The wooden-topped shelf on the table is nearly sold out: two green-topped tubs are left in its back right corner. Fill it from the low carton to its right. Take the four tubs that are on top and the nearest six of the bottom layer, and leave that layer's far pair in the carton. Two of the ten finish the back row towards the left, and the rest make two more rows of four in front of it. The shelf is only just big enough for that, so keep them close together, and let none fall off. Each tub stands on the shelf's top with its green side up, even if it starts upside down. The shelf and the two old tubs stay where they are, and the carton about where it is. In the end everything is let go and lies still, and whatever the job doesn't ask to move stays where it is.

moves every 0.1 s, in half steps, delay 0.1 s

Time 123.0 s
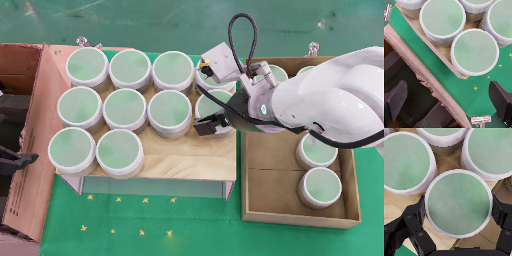C567 R518685339475588539582498557084e584594264 L431669319532589532570501429097e392580234

R498510502
R500506498
R502504498
R502504498
R502504498
R502504498
hold
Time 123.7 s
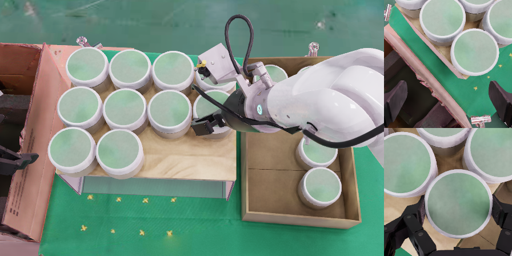C567 R517686339475588539582498557084e582594265 L431669319532589532570501429097e392580234

hold
hold
R502500500500500500514
R502500500500500500514
R502500500500500500511
R502498498
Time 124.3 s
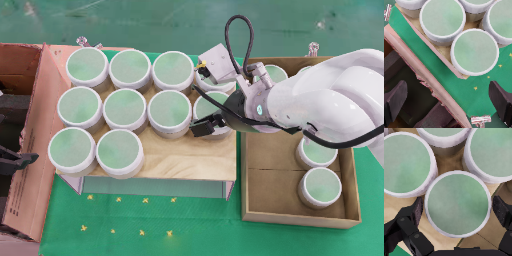C567 R517687339475588539582498557095e583594264 L431669319532589532570501429097e392580234

R505478495
R508458491
R533446490498512500500
R560444488494524499500
R575466493495528497500
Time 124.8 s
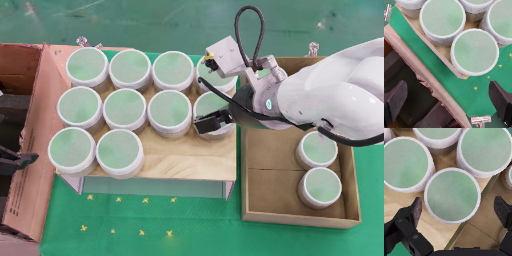C567 R522678337477589540585498552096e585589264 L431669319532589532570501429097e392580234

R572486496496526497500
R574498497496524497500
R576508499496524497500
R572522498498524498500e529494488
R572528496498526498500e529498488
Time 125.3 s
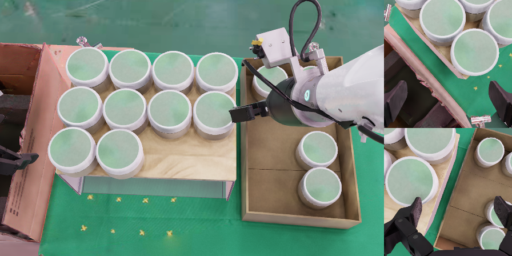C567 R540676337488590541595499530096e591586262 L431669319532589532570501429097e392580234

R544516497498514500500
R537524499498514500500
R548542495498522500500
R560552494498524498500
R536532495500514498500
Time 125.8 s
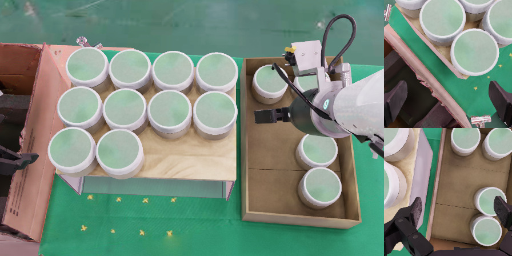C567 R553683336496591541599499511096e596588260 L431669319532589532570501429097e392580234

R531534496500514498500
R540546496500520498500
R553560492498524498500
R531536496500514498500
R531536496502514498500
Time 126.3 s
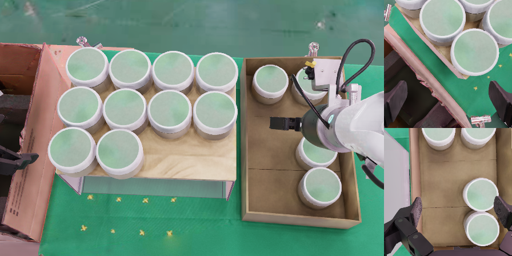C567 R562694335505591541600498494096e598594258 L431669319532589532570501429097e392580234

R540548496502522500500
R551562490500524498500
R531536496500514498500
R529538496500514498500
R535550499504522501500
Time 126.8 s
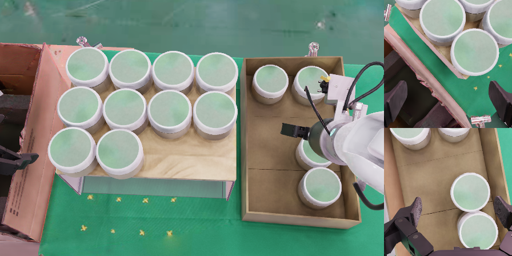C567 R571704334512590542597497478096e598601257 L431669319532589532570501429097e392580234

R534558493502522498500
R519534496500512498500
R511528498500508498500e489538496
R510532500502510498500e487546491
R509534494502512500500
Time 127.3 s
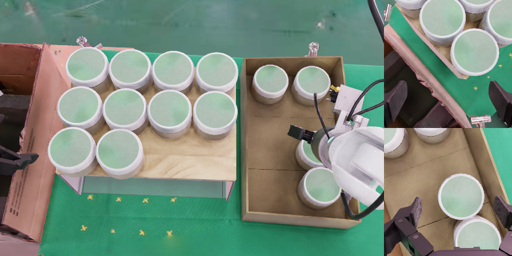C567 R577714334519589542593498464096e596609256 L431669319532589532570501429097e392580234

R507526497502510500500
R506520499500506500500
R500516500e489532492
R500516500e490536490
R499518496
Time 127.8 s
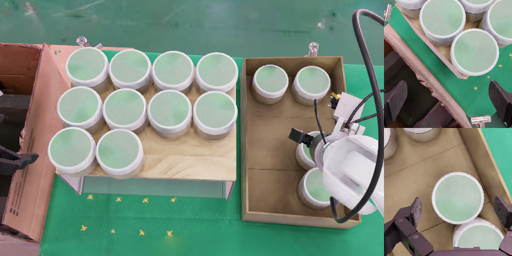C567 R579720334521589541591498458096e594616255 L431669319532589532570501429097e392580234

R501516496
R498516500
R498510500e491522492
R498504500e493520494
hold
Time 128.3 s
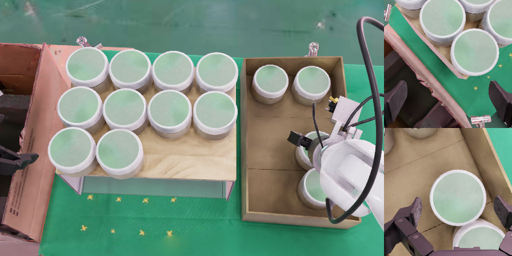C567 R579723334521589541591498458096e593620253 L431669319532589532570501429097e392580234

hold
R499502496
R499502496
hold
hold
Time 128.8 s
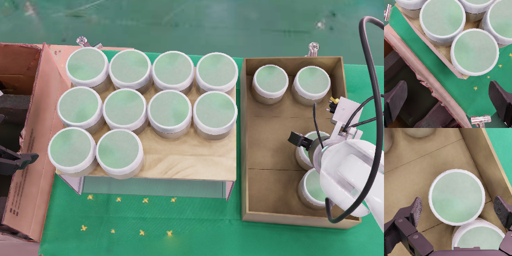C567 R579723333521589541591498458096e593621253 L431669319532589532570501429097e392580234

hold
R502512502
R503522505
R505524505
R503518505
R504514503e491520492
R502512502e489520492
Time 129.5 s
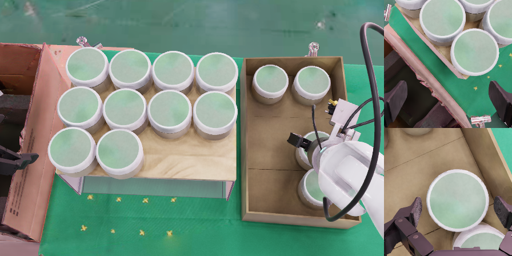C567 R579727334521589541591498458096e592623252 L431669319532589532570501429097e392580234

R504514503
R503514505
R501512504
R500506502
hold
